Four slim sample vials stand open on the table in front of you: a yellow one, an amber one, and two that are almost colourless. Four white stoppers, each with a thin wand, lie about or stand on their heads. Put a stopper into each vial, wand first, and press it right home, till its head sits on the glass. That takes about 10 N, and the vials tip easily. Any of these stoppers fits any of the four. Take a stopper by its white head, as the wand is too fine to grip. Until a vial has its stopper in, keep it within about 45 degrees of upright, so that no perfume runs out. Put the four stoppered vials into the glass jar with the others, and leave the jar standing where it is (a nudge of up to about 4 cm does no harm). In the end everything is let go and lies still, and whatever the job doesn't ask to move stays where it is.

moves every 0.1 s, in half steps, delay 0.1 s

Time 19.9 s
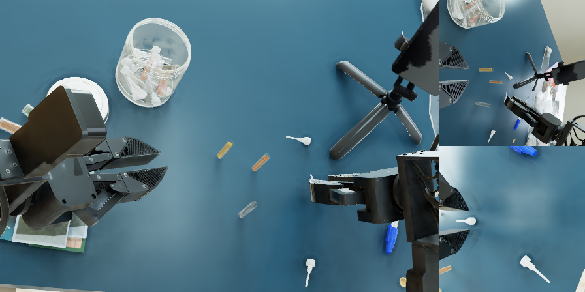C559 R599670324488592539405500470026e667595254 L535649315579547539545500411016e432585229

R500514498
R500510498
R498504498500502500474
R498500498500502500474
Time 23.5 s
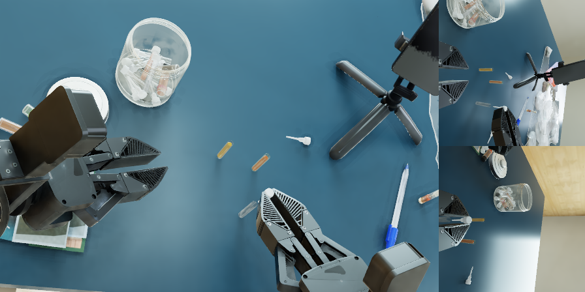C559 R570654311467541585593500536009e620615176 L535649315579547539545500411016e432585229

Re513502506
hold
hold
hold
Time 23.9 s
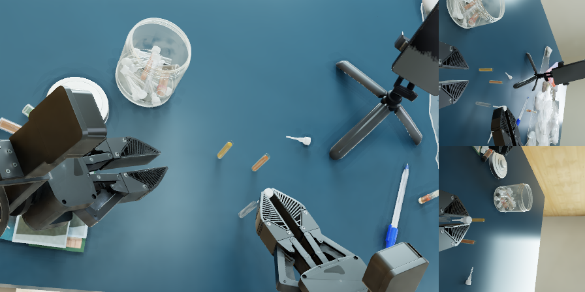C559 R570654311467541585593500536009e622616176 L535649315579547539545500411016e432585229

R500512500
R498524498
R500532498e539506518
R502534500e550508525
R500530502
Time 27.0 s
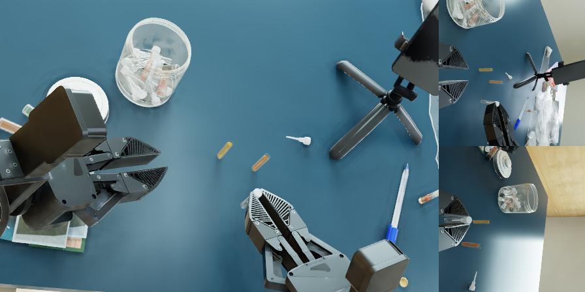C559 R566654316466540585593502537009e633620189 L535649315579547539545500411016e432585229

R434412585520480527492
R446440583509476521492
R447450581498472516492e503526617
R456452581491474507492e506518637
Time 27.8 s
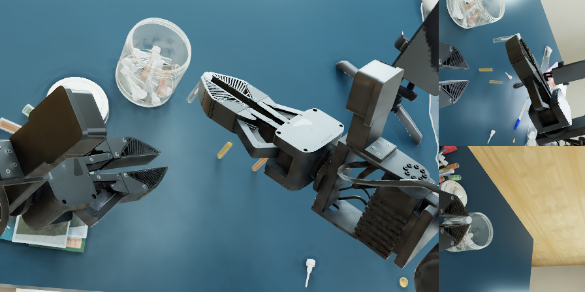C559 R544639342435546560574520564009e628624237 L535649315579547539545500411016e432585229

R459474565476482461492e454422695
R463486564478486451492
R459492563482488448492
R460518555488496457492
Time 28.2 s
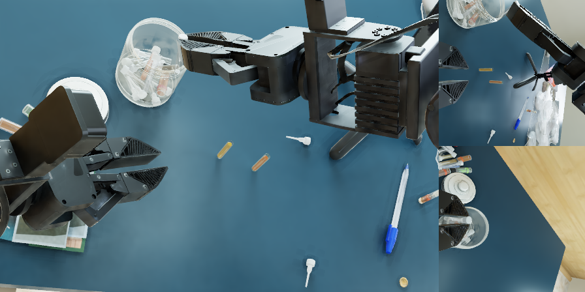C559 R537640353450575542572509569009e617610268 L535649315579547539545500411016e432585229

R465542550495504466492
R478566528497504482492
R495568521501502492492
R501554506e517494506
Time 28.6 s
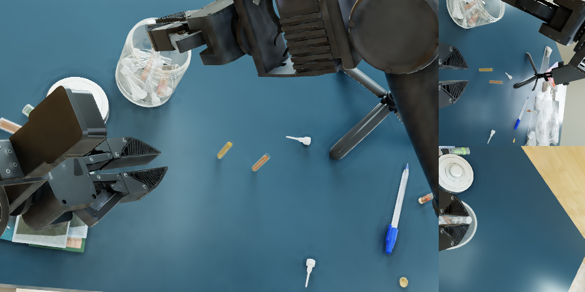C559 R531651360462582542574500567009e610599280 L535649315579547539545500411016e432585229

R502538500e521492507
R509516507
R505504503
hold
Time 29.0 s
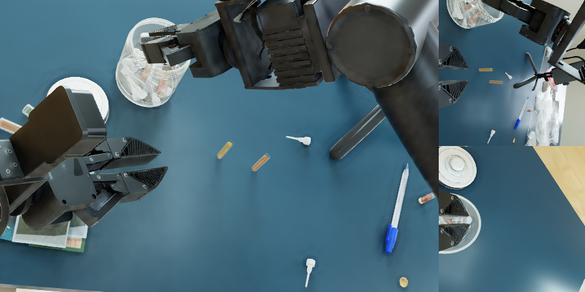C559 R531656360462583541574500567009e612598280 L535649315579547539545500411016e432585229

hold
R502498500500500500514
R502498500500500500508
R502498502500500500505
Re507492505
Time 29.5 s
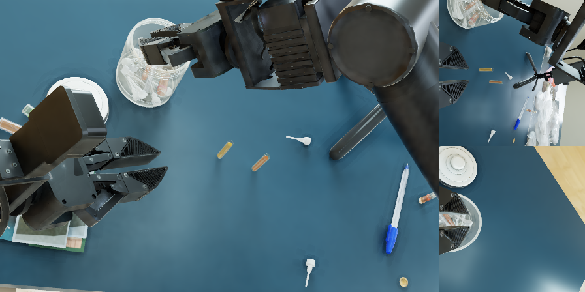C559 R531656360462583541574500567016e612598281 L535649315579547539545500411016e432585229

Re507492505
hold
hold
hold
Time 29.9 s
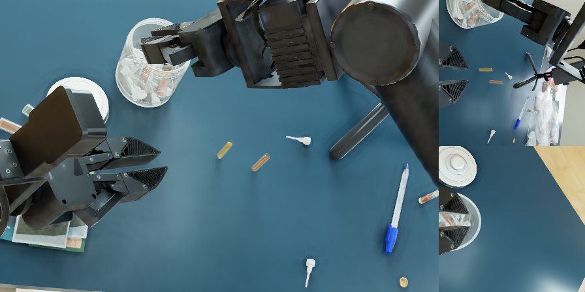C559 R531655360462583541574500567016e613597281 L535649315579547539545500411016e432585229

hold
R501486496
R507474493
R528454472500502500500
R549446450498502500500e553514488
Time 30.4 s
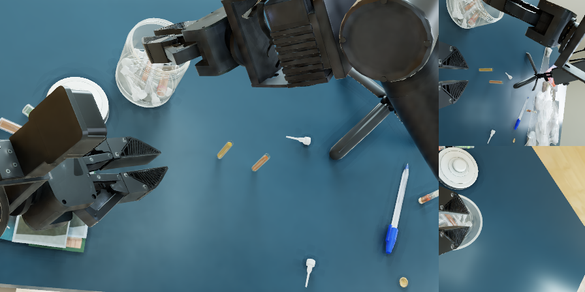C559 R534651357463583541574500567016e615598280 L535649315579547539545500411016e432585229

R572460427481514505509e537530476
R595478417466524503509
R590496410454534505507
R595508405444542502500
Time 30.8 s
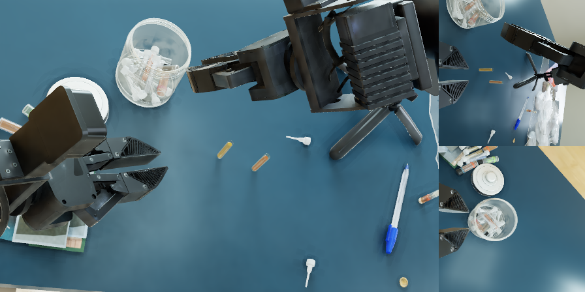C559 R547644342466589531581512557023e623602277 L535649315579547539545500411016e432585229

R612520394435550496500e625484483
R632530381427556487500e663456484
R641538376428556476500e665436483
R634542383435550473500e638432477
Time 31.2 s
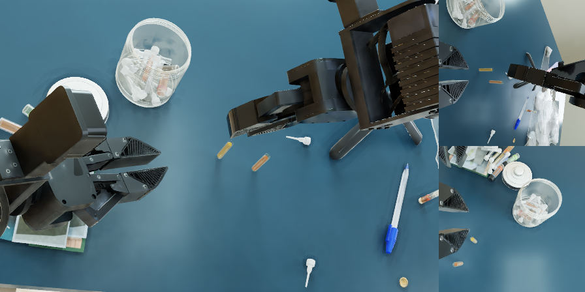C559 R565647322473596501595527517024e640598273 L535649315579547539545500411016e432585229

R611542403449542473500
R594540411453540473500
R586552412460536474500e557462477
R585564419468530474500
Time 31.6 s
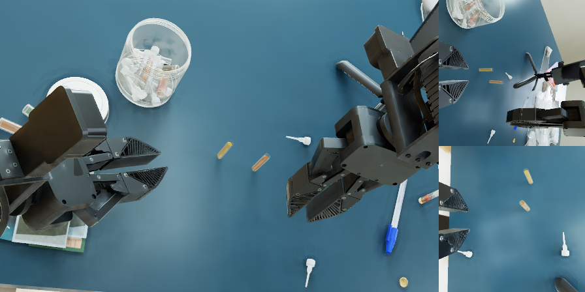C559 R585656304486595474598509481024e658590269 L535649315579547539545500411016e432585229

R558562439480516485500
R533560461489506494500
R513542482e506490499
R508528489e505482507
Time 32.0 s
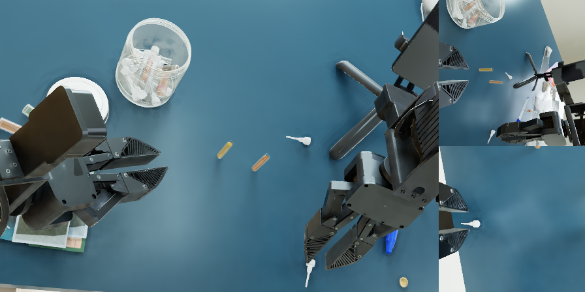C559 R593667295490593465596501473024e663588265 L535649315579547539545500411016e432585229

R506510499
R504504501
hold
hold
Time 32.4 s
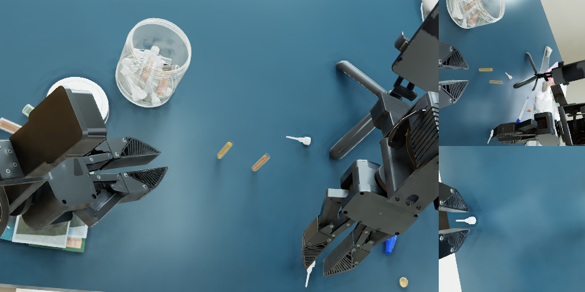C559 R594668295490593465596500473024e663587266 L535649315579547539545500411016e432585229

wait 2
R500508498
R500516498
R499518496
R499518496
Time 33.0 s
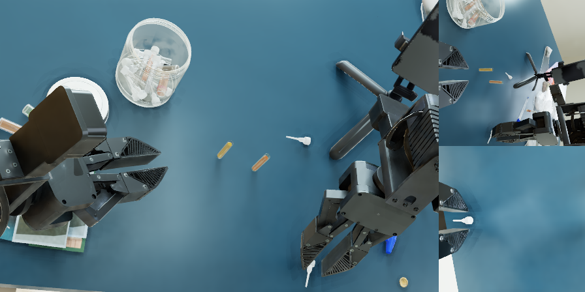C559 R594670295490593466596500473024e663587266 L535649315579547539545500411016e432585229

R500514498e499488508
R500510498e501484510
R502502502502500500476
R504500501500502500476
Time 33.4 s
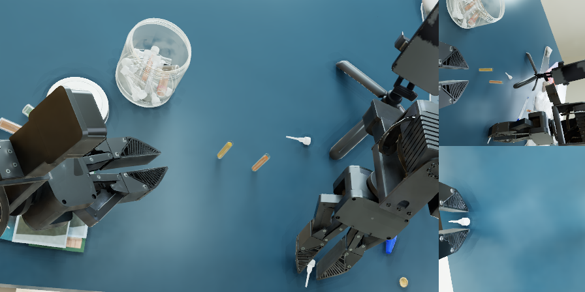C559 R593672295490593466596501473017e663586267 L535649315579547539545500411016e432585229

R502500500500500498484
R502502498500500498492
R500502498500500500492
R500502498500500500492
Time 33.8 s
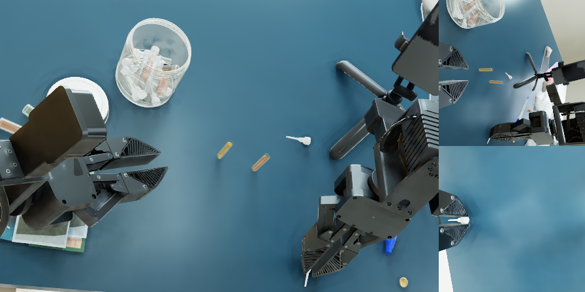C559 R593672295490593466596500473009e663585267 L535649315579547539545500411016e432585229

hold
R500476500
R498452502
R491430520528492512492
R485422533556484522492
